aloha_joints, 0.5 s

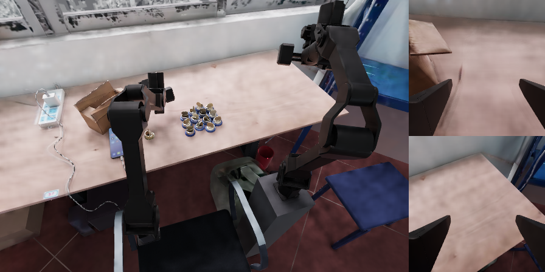R joints -27 70 74 -45 -1 1, 315 -386 270, 68 -32 -66, -44 -90 -2, 86. L joints -16 123 74 11 -24 -15, 547 151 47, 81 19 -56, 22 -98 -2, 86. Camera -214 121 658, 61 -18 -77, -29 -96 0
[-0.271, 2.141, 1.292, 0.194, -0.411, -0.270, 1.00, -0.467, 1.227, 1.287, -0.782, -0.021, 0.009, 1.00]

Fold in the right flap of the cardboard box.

[-0.265, 2.172, 1.326, 0.205, -0.413, -0.268, 1.00, -0.467, 1.227, 1.287, -0.782, -0.021, 0.009, 1.00]
